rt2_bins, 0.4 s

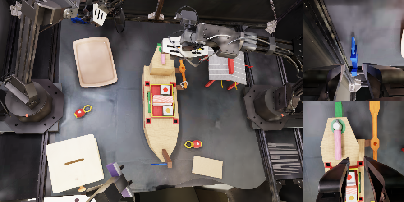R 139 -31 178, 26 2 -97, 0 -100 -2, 24. L 383 307 55, 12 60 -79, -99 12 -6, 27. Camera -255 197 861, 31 -18 -93, -4 -98 18

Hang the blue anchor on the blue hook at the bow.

0 132 92 128 127 138 123 113 129 136 117 128 128 128 129
